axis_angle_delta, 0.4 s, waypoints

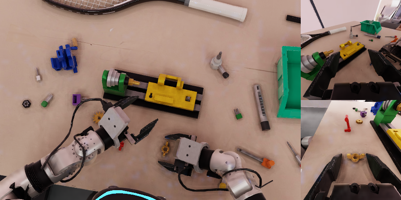R 223 -27 13, 8 87 -49, 100 -6 5, 60. L 290 41 99, 76 -62 -19, -63 -77 2, 68. Camera 81 -19 936, 27 6 -96, 22 -98 0

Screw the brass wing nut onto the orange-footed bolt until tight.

right position: 0.2 0.4 0.1; rotation: 0.69 -0.72 -0.04 0.8; gripper: 1.8
left position: 0.0 0.0 0.0; rotation: 0.01 -0.64 -0.77 0.1; gripper: 6.8
